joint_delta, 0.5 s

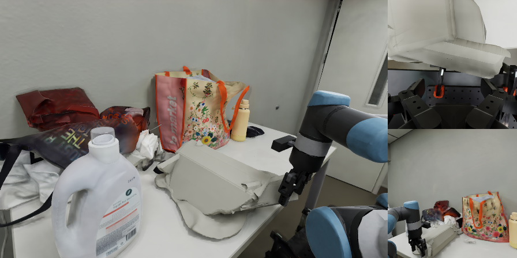R joints -208 -142 150 -102 -88 -30, 217 46 104, 8 1 -100, 3 -100 0, 85. Camera 27 569 446, 74 -59 -32, -60 -80 8

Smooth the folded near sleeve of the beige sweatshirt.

R502509510474505485501
